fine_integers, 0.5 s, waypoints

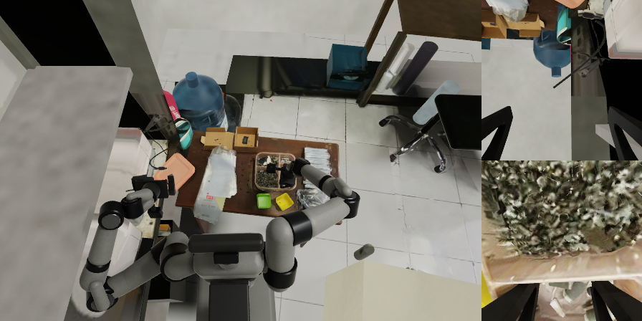R 410 -242 19, -6 21 -98, 97 -20 -11, 46. L 277 252 379, 79 1 -62, -1 100 0, 89. Camera -145 -37 1281, 47 0 -88, -1 -100 0
41048,-24181,1853,-22876,-18389,-1205,4555,27692,25211,37852,-125,22345,25,8940

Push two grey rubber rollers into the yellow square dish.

41118,-24129,1806,-22755,-18483,-1186,2972,27692,25212,37852,-126,22345,25,8940
